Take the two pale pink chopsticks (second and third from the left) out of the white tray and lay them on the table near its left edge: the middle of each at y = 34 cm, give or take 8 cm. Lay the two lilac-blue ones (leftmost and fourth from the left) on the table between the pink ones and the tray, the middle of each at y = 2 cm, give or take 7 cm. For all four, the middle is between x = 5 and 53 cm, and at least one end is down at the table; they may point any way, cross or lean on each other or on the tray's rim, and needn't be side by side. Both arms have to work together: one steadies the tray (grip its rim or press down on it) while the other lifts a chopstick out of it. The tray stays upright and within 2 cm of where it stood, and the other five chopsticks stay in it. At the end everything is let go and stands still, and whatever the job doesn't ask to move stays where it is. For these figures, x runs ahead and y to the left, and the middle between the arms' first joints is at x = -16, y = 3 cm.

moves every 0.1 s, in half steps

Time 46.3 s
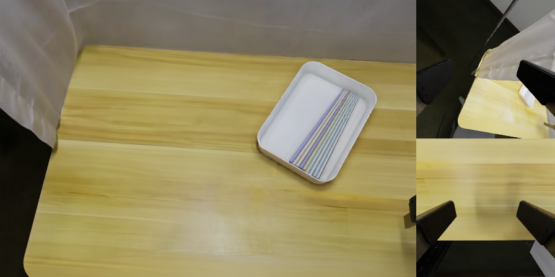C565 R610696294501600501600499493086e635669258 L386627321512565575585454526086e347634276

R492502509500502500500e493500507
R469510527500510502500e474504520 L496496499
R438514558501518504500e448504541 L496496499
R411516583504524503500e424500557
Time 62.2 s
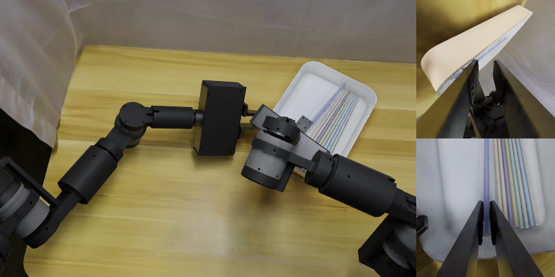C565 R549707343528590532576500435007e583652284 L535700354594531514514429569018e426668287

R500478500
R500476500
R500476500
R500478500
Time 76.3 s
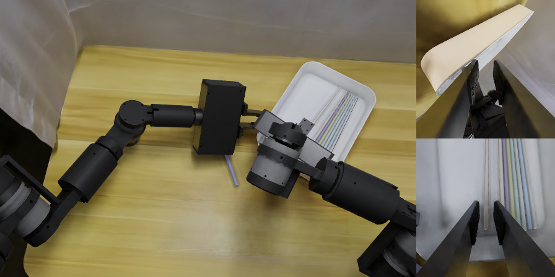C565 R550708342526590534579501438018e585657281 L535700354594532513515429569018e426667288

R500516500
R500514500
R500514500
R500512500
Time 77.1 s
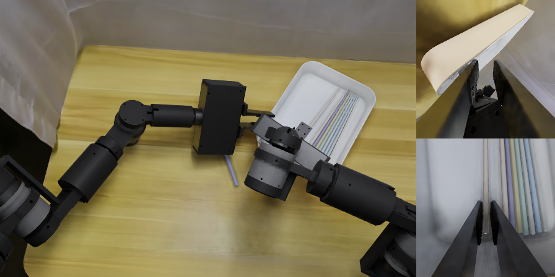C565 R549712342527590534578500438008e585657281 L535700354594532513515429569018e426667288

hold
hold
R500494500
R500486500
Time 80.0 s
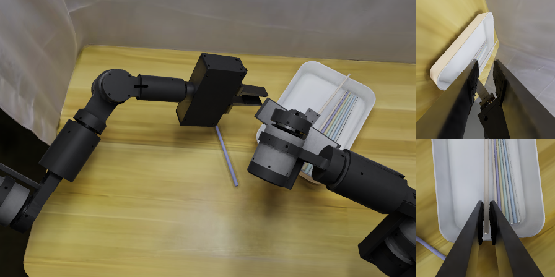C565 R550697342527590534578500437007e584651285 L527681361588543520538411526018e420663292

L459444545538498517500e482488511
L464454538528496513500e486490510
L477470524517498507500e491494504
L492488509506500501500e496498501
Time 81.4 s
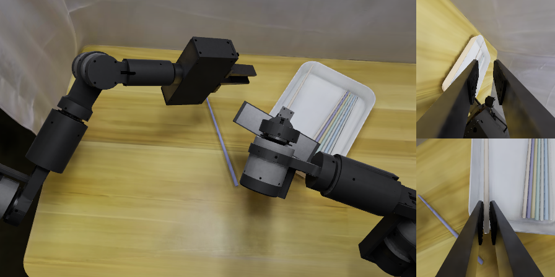C565 R535698345514590542585511449007e583649285 L521674367584546529545411511018e417661294

R374506501512466521500e487490502
R362508489510462522500e487490502
R354508475510460524500e486488501
R349508458507458526500e486488501
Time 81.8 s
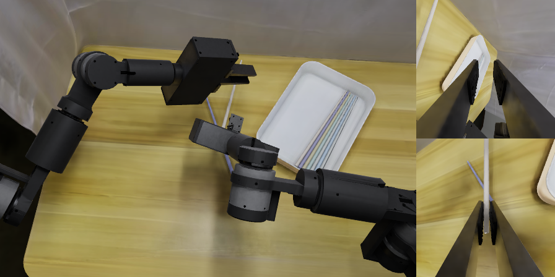C565 R506700343486586549593529476007e580647286 L521674367584546529545411511018e417661294

R352510442505458525500e484488501
R359510427502458525500e482488501
R367510414500458524500e484488499
R379512404498460524500e484490499
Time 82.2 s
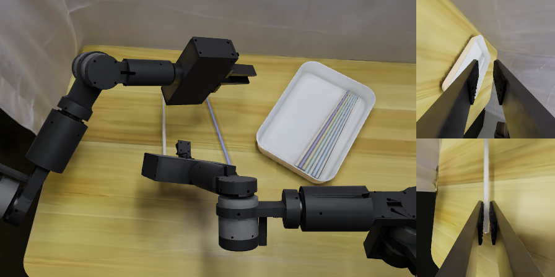C565 R476702328456579542588546506007e577644286 L521674367584546529545411511018e417661294

R397512399496462524500e486490499
R413510398494464521500e488492500
R428510403492468519500e486492499
R443510412491474515500e486492497
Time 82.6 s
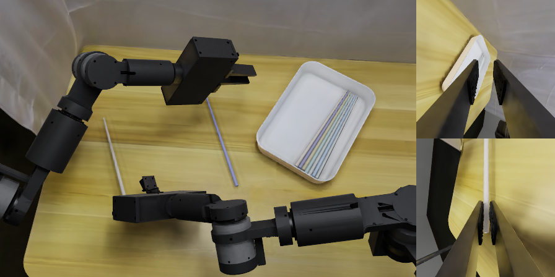C565 R456704307434572523575560526007e574643286 L521674367584546529545411511018e417661294

R456508421492478513500e488494498
R467504435494482511500e492496499
R480504454497488508500e496498499
R489502473497494504500e498498500
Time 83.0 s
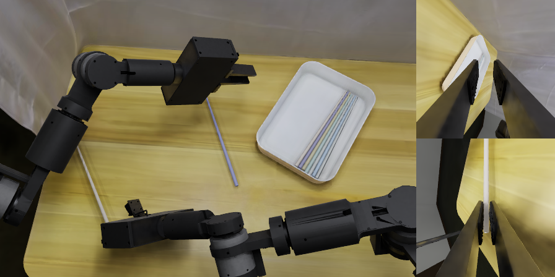C565 R448706292427567511566567532007e572642285 L521674367584546529545411511018e417661294

R496502491e500498500
hold
hold
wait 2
R500506500
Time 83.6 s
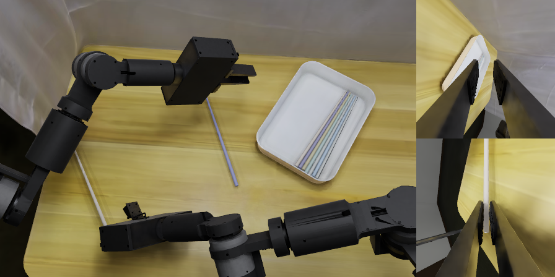C565 R448706291426567510566568533007e572642285 L521674367584546529545411511018e417661294

R500512500
R500514500e506536487
R500516500e508546481
R500516498
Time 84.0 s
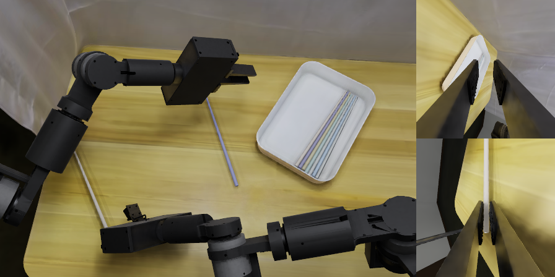C565 R448709291426567509566568533007e572648283 L521674367584546529545411511018e417661294

R500514498
R500510500
R500508500e503534482
R500504500500500500511e505532483
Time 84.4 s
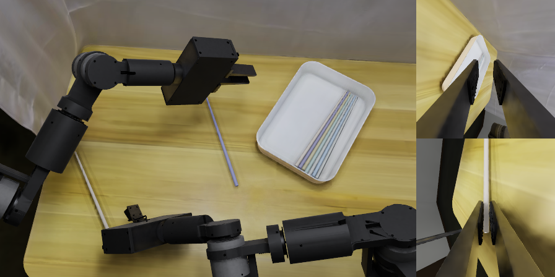C565 R448711291426567509566568533010e572651281 L521674367584546529545411511018e417661294

R500504498498500502511
R500500500500500502505
hold
hold
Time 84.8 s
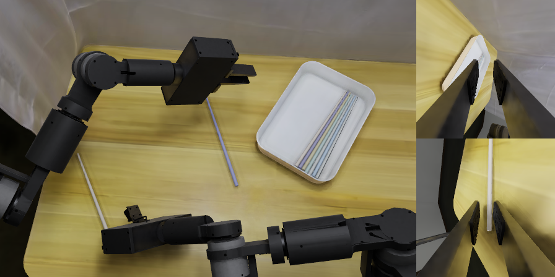C565 R447710291425566509565569533017e572653280 L521674367584546529545411511018e417661294

hold
R502494500
R502484500
R504480501
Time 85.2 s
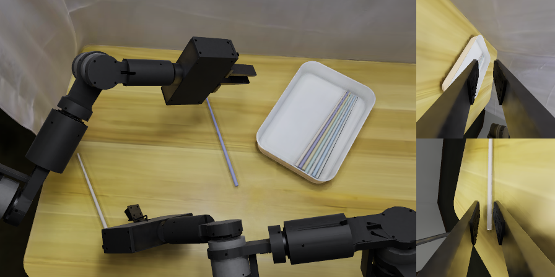C565 R448709291426566509565568533018e573653280 L521674367584546529545411511018e417661294

R504480499
R506480499e505516493
R508480499e508520489
R504490499
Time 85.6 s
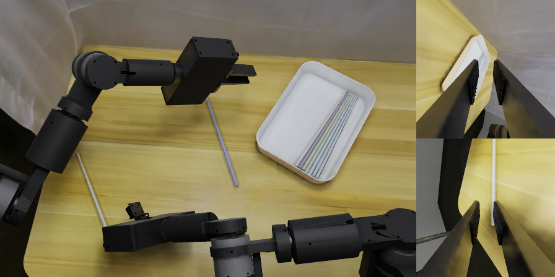C565 R449705291426566510565568533018e574654280 L521674367584546529545411511018e417661294

hold
hold
hold
R503498505500500498500e500498502
R510498520503504496500e500498502
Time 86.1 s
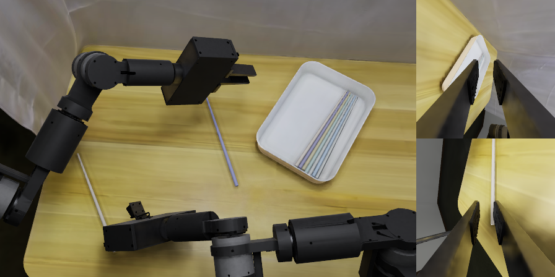C565 R450705292426567510566568533018e575654280 L521674367584546529545411511018e417661294

R519496540505510493500e502500500
R532492559508514489500e502502498
R545490575511518486500e504504499
R560488591512524482500e504504499
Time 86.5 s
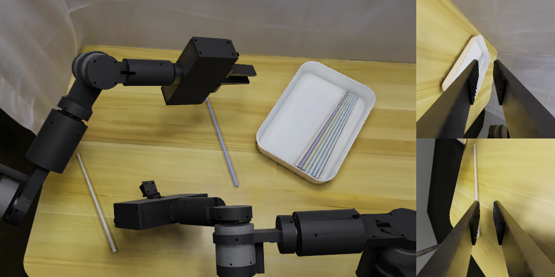C565 R458703306435572523576559528018e575655280 L521674367584546529545411511018e417661294

R577488600510528479500e504506499
R594486605508532479500e507508497
R611484604508536477500e507508497
R628486599505540474500e507508497
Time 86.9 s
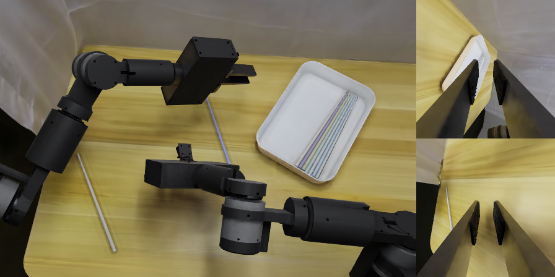C565 R476700325452578540588546514018e577656280 L521674367584546529545411511018e417661294

R642486587501544474500e505508497
R653488573499544473500e507508497
R657490555497544473500e507510495
R658492537493544474500e505510495
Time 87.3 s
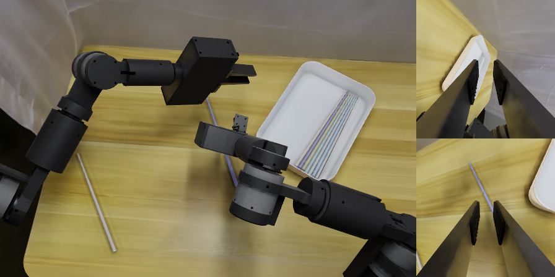C565 R513697342488586550595525479018e578658279 L521674367584546529545411511018e417661294

R653494520490542478500e505510495
R644496504490540480500e507510495
R628496491490538480500e505508497
R607496483489532484500e503506496
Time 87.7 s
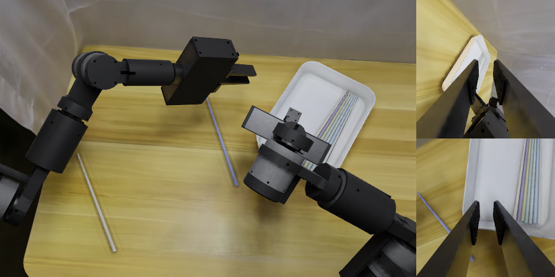C565 R542696343515589542587508452018e579660278 L521674367584546529545411511018e417661294

R585498479488526488500e503506496
R562498483492518490500e502504498
R534498490495510495500e500502498
R511500496e500502500
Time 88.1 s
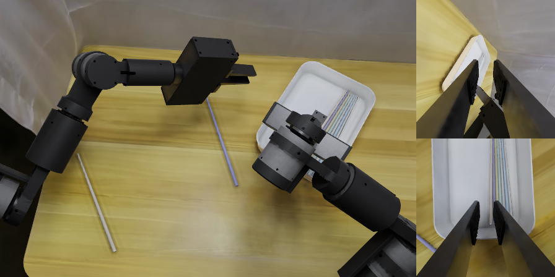C565 R553696340524590535581501442018e580661278 L521674367584546529545411511018e417661294

hold
hold
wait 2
R498520500e501510492
R496560497e506526481
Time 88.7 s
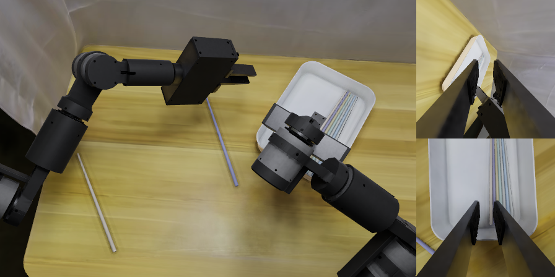C565 R552699340524590535581501442018e580662277 L521674367584546529545411511018e417661294

R495568495e506528477
R499536496e502514488
R500508500
hold
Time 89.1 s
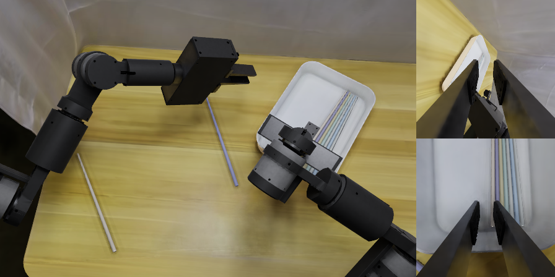C565 R552706339524591534581500442018e580665274 L521674367584546529545411511018e417661294

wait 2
L503506496498500500500e500502498
L515520484489502496500e505504497
L531538467476504489500e512508492
L540550459466502484500e516512489
L543558455459500482500e519514485
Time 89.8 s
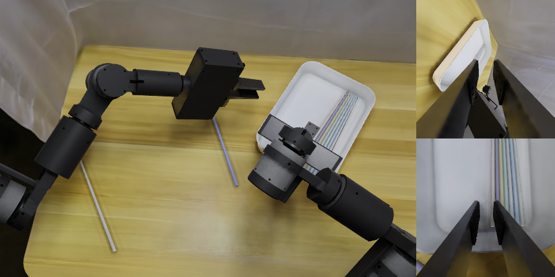C565 R552706339524591534581500442018e580665274 L526680362588543521538411523018e419663293

L539562456455498481500e521514484
L533562465455494481500e521516484
L525560476457490482500e519516483
L517554485462488485500e519514483
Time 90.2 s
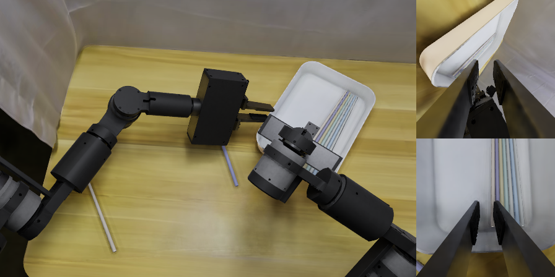C565 R552706339524591534581500442018e580665274 L533694354593536512523421556018e424666290

L509548494468486488500e517512485
L504536499475488491500e512508488
L502522500487494495500e507504493
L502508500e502500498
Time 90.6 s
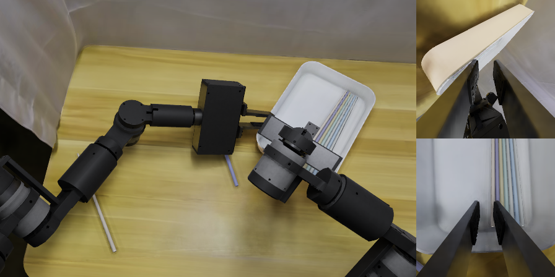C565 R552706339524591534581500442018e580665274 L535700354594532513515429569018e426667288

hold
hold
hold
hold
R502508502
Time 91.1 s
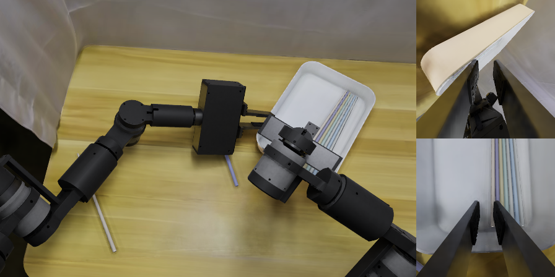C565 R552707339524591535581501442018e581665274 L535700354594532513515429569018e426667288

R503514505
R503518505
R502520502e523494510
R502514500e526490515
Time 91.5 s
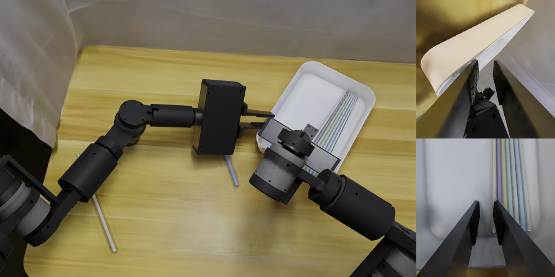C565 R552710340525591534581500441018e583665275 L535700354594532513515429569018e426667288

R504508501
R500506500
hold
R495500503e510486514
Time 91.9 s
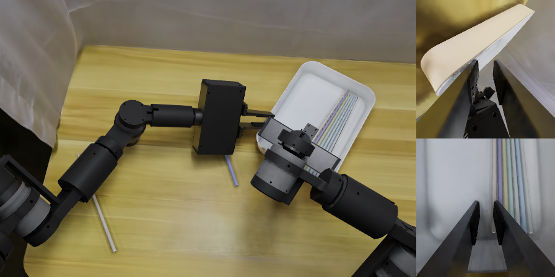C565 R552711340524590535581501442018e584664276 L535700354594532513515429569018e426667288

R491500506e509480518
R486500510
R484500511
R488500508
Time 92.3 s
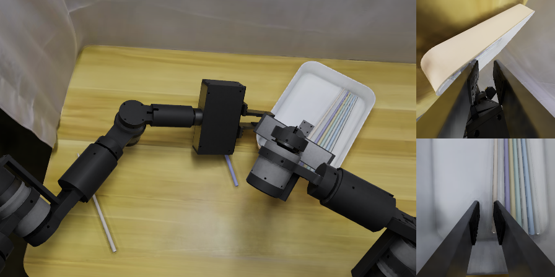C565 R550711342525590535581500442018e584661279 L535700354594532513515429569018e426667288

R489500506
R486500508e500482512
R489500506e504482513
R493492503
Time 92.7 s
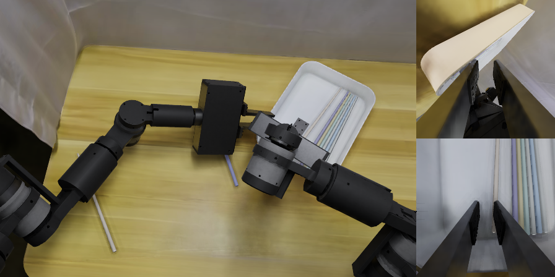C565 R547711343524590535581501442018e583658280 L535700354594532513515429569018e426667288

R498486502
R505484495
R512482492
R512484490
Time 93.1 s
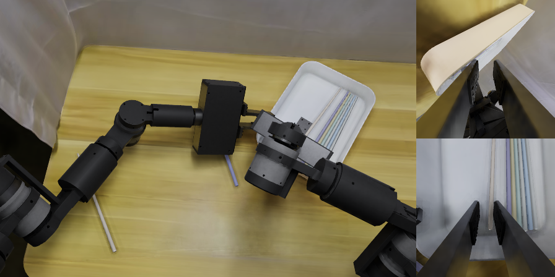C565 R549707342525590535581500442018e584657281 L535700354594532513515429569018e426667288

R518486489
R511492494e517496505
Re511494506
hold
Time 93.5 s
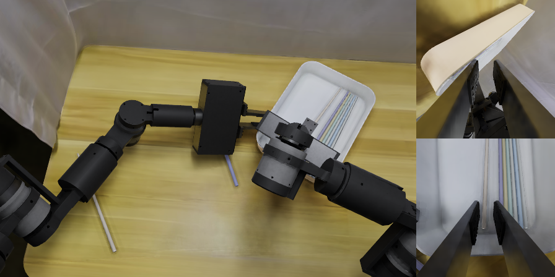C565 R551706341525591535581500442018e587657281 L535700354594532513515429569018e426667288

hold
hold
R498508500500502500500
R496512501500506500500
R498516502
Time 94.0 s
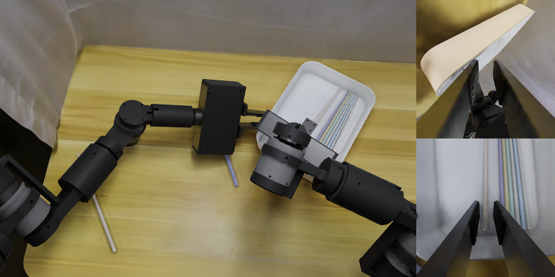C565 R551707341525590534580500440018e586657281 L535700354594532513515429569018e426667288

R498516502500504500500
R498516500
R498516500
R500514500
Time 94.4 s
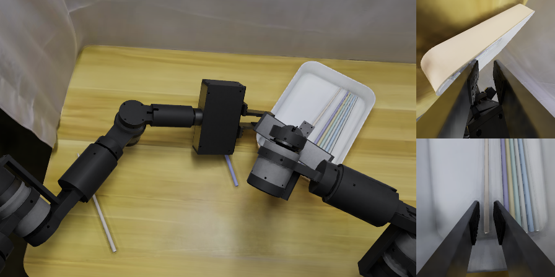C565 R550711341526590534579501439018e585658281 L535700354594532513515429569018e426667288

R500512500
R500508500
R500504500e509494506
R500502500500500500489e509492508
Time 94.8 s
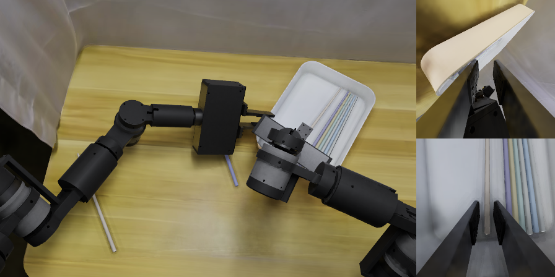C565 R550712341526590534579501439018e586658281 L535700354594532513515429569018e426667288

R502502500500500500489
hold
hold
R500492500
R500486500
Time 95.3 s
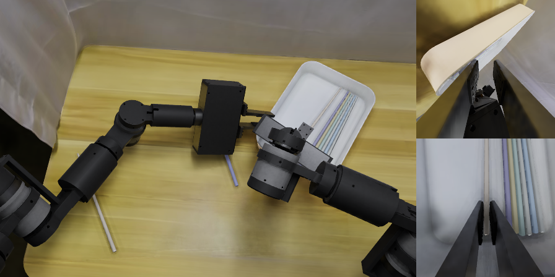C565 R550712341526590534579500438007e586657281 L535700354594532513515429569018e426667288

R500482498
R500478500
R500478500
R500478500
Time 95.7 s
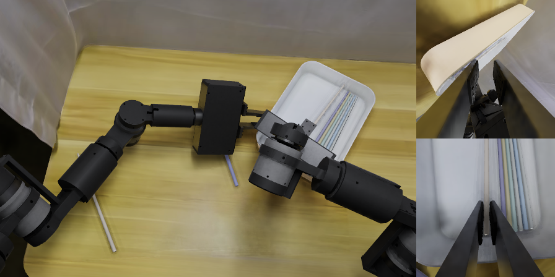C565 R551708341526590534579500438007e586656282 L535700354594532513515429569018e426667288

R500478500
R500478500
R500478500
R500476500
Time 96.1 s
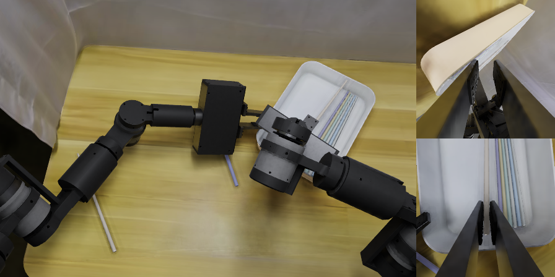C565 R551703341526590534579500438007e586654283 L535700354594532513515429569018e426667288

R500476500
R500478500
R500478500
R500478500
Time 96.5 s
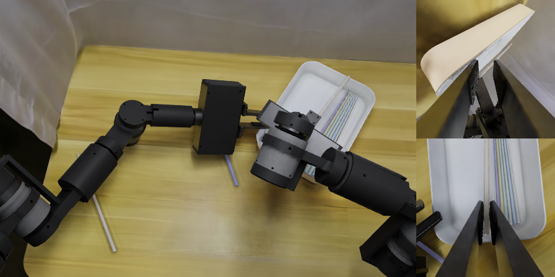C565 R551699341526590534579500438007e585652285 L535700354594532513515429569018e426667288

R500488500
hold
hold
hold
L500496500502500500500e496502499
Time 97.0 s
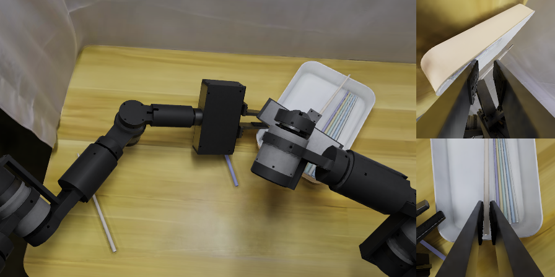C565 R550697341526590534579500438007e585651285 L535700354594532513515429569018e426667288

L498484498509504504500e493498503
L498470498519510506500e488494508
L493456505529512509500e485490514
L488444512536512513500e483488515
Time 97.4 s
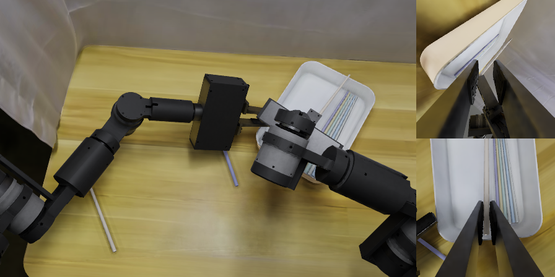C565 R550697341526590534579500438007e585651285 L534694354592536512524420555018e424666289

L478438520542512516500e479486516
L470436531545508519500e478484518
L464434542545504519500e477484516
L459436547543500518500e479486514
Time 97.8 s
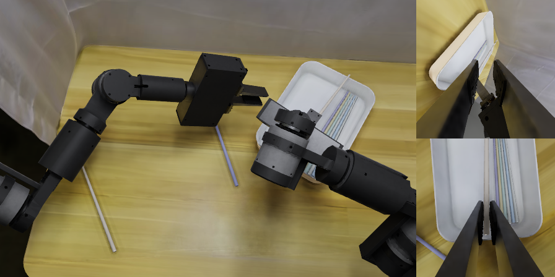C565 R550697341526590534579500438007e585651285 L527681361588543520538411526018e419663293

L457442545538498517500e482488511
L465454536528496513500e486490510
L477470524517496507500e491494504
L490488510506500501500e496498501
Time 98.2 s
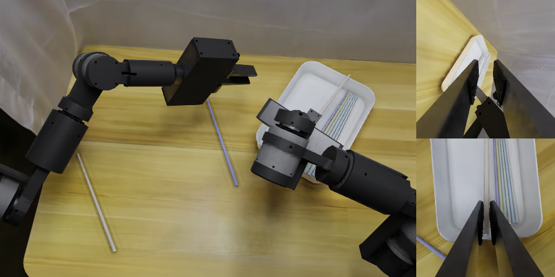C565 R550697341526590534579500438007e585651285 L521673367584546530545411510018e417661294

hold
hold
hold
hold
R495500503502498500500e500500500
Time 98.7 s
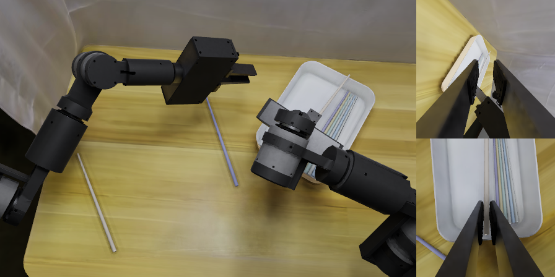C565 R550697341526590534579500438007e585651285 L521673367584545529544411510018e417661294

R478502508504494503500e498498502
R455504514507488507500e496496501
R434504516510482512500e496494501
R414506516511478516500e493492503
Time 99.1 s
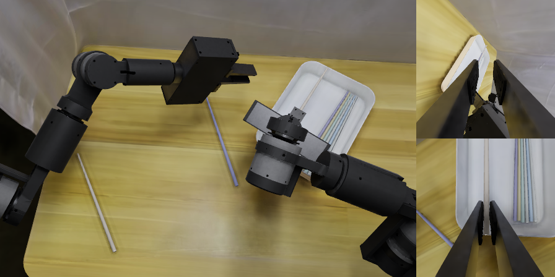C565 R539698344516590541584509447007e584650285 L521673367584545529544411510018e417661294

R394506515513474519500e489490502
R379506508512470521500e487488504
R367506496512466523500e485488503
R361506484510464524500e485488503
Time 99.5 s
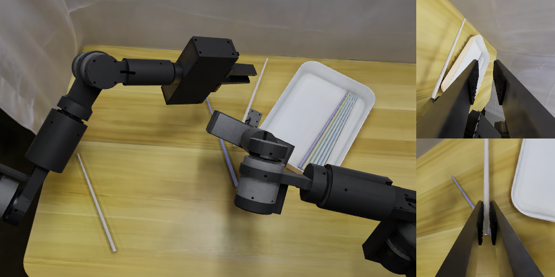C565 R513699345491586550591527469007e582648286 L521673367584545529544411510018e417661294

R355508469508462524500e483486503
R356508455507460526500e484486501
R361510440505460525500e486488501
R369512427502462525500e484488501
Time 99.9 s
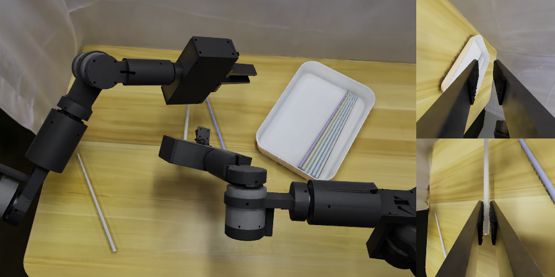C565 R482701334461579547589545498007e579645286 L521673367584545529544411510018e417661294

R381512419498464524500e484488501
R396510412496464522500e486490499
R411510410494466521500e488492500
R425512413492470519500e488492500
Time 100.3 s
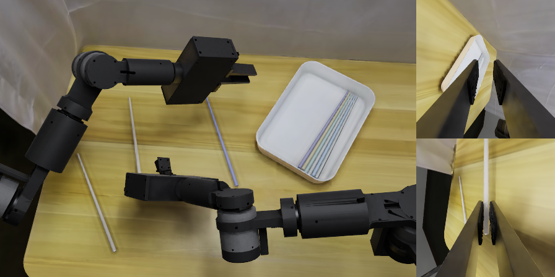C565 R463703318440573533580558516007e576643286 L521673367584545529544411510018e417661294

R440510420493474515500e488492500
R454508428494478513500e490494500
R466506441494484511500e494496501
R477504457495488507500e494496499
